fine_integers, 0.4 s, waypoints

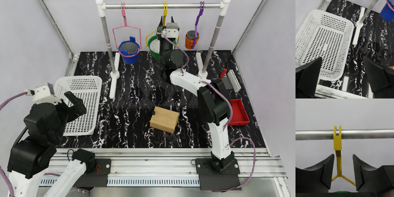R 542 -61 416, 76 -3 65, -2 -100 -2, 40. L 180 321 306, 93 18 -33, 26 -94 20, 85. Camera -119 10 850, 51 2 -86, 0 -100 -2
54222,-6063,41552,13186,-426,28436,3994,18029,32077,30579,24965,5180,18085,8520

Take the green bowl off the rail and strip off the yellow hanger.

56338,-5379,39814,13865,-111,28220,3970,18031,32077,30592,24958,5182,18090,8520
